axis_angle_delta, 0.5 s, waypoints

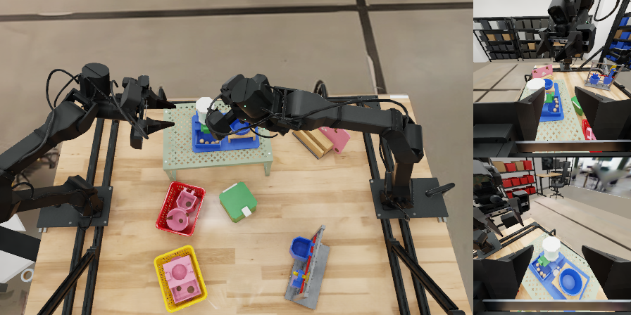R 179 43 319, 61 61 -50, 71 -70 0, 79. L 155 176 298, 0 -96 -26, -100 0 1, 48. Camera -308 7 1020, 43 0 -90, -2 -100 -2

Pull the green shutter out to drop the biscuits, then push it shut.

right position: -0.3 -0.6 1.1; gripper: 7.9
left position: 0.0 0.0 0.0; rotation: 0.23 0.75 0.62 0.1; gripper: 4.9
